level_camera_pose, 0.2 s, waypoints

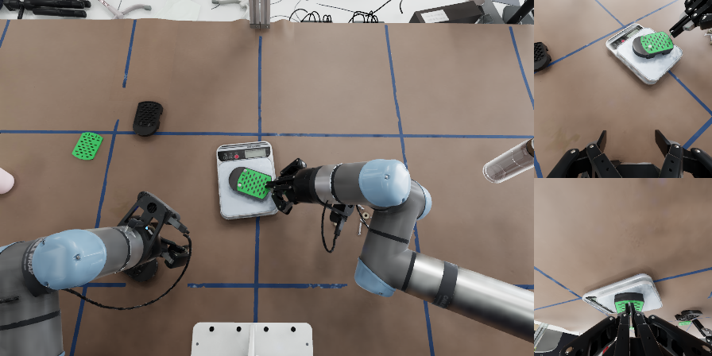R 18 713 232, -61 76 23, -36 0 -93, 6. L -211 732 114, 19 95 25, 82 -1 -58, 88. Camera 786, 1 94 33, 100 -1 0
R505678308439576523464500407006 L447683279519595525582499442088

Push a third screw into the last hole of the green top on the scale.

R505678308439576523464500407021 L437683274503598522599499488088
